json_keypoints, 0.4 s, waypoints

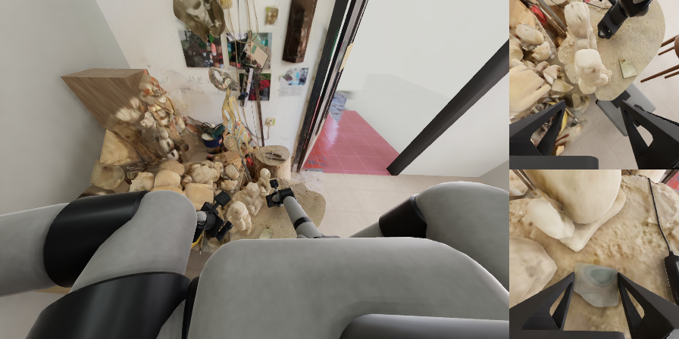R 525 -64 10, 45 10 -89, 22 -97 1, 68. L 317 183 210, 42 -35 -84, -66 -75 -1, 89. Base. Camera 63 60 754, 70 -1 -72, -1 -100 0
{"right": {"points": [471.4, -75.0, 116.3, 515.6, -20.6, 9.4, 535.4, -106.4, 10.2]}, "left": {"points": [266.7, 225.2, 310.6, 281.0, 141.8, 209.6, 352.5, 223.6, 210.6]}, "base": [0.0, 0.0, 0.000]}

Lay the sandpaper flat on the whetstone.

{"right": {"points": [465.7, -78.1, 121.7, 508.5, -28.3, 13.5, 526.4, -107.0, 14.4]}, "left": {"points": [266.9, 224.8, 310.5, 280.9, 141.2, 209.4, 353.0, 223.9, 210.5]}}
